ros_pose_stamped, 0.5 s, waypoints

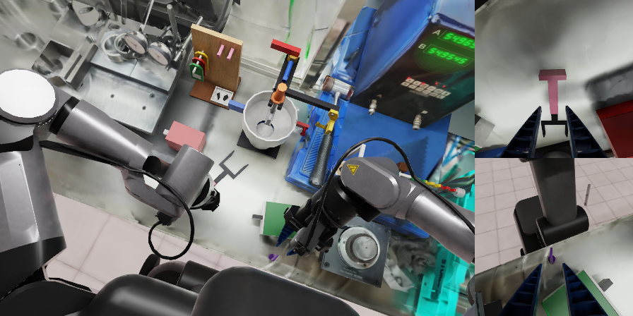R 202 -113 97, -64 26 -73, 37 93 1, 28. L 277 123 50, 12 -6 -99, 43 90 0, 34. Camera 159 44 882, 26 3 -96, 33 -94 6
right_pose: {position: {x: 0.2024, y: -0.1133, z: 0.0969}, orientation: {x: -0.174, y: -0.913, z: -0.073, w: 0.362}}
right_gripper: {position: 0.0282}
left_pose: {position: {x: 0.2772, y: 0.1233, z: 0.0503}, orientation: {x: 0.220, y: 0.973, z: -0.015, w: 0.067}}
left_gripper: {position: 0.0337}

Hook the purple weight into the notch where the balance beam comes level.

right_pose: {position: {x: 0.1768, y: -0.1048, z: 0.0740}, orientation: {x: -0.195, y: -0.903, z: -0.080, w: 0.373}}
right_gripper: {position: 0.0277}
left_pose: {position: {x: 0.2772, y: 0.1235, z: 0.0501}, orientation: {x: 0.220, y: 0.973, z: -0.015, w: 0.066}}
left_gripper: {position: 0.0340}
